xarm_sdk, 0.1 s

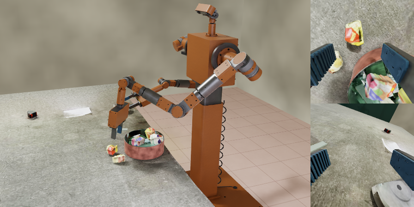R 389 -384 114, 94 1 -33, 11 -96 27, 88. L 576 61 115, 13 -10 -99, -63 -78 -1, 65. Camera 941 1680 888, -32 -88 -34, -94 34 0
right.set_servo_cartesian([389.2, -384.0, 113.9, 141.3, -64.8, 42.3])
right.set_gripper_position(850)
left.set_servo_cartesian([576.3, 60.9, 114.7, -179.7, -9.2, -39.2])
left.set_gripper_position(628)

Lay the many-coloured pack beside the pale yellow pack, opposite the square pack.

right.set_servo_cartesian([389.1, -384.0, 113.7, 141.2, -64.8, 42.4])
left.set_servo_cartesian([575.6, 61.9, 114.3, -179.8, -8.8, -39.1])
left.set_gripper_position(640)
